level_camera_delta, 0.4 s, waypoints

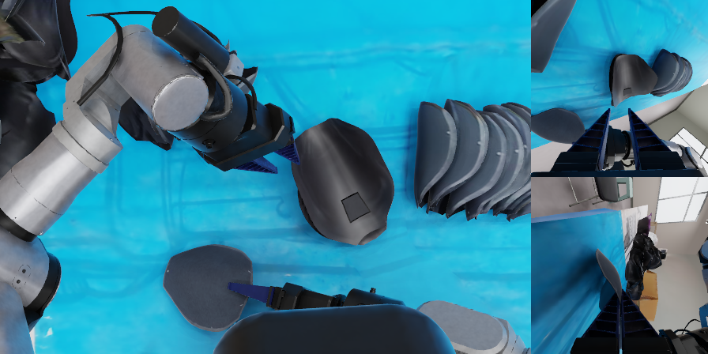R -42 1047 44, -92 34 20, -33 -94 7, 5. L 25 992 210, 51 85 -12, 84 -47 26, 34. Camera 1132, 0 98 19, 100 0 0

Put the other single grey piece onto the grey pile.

R498496500500500500495 L460480530507500501501
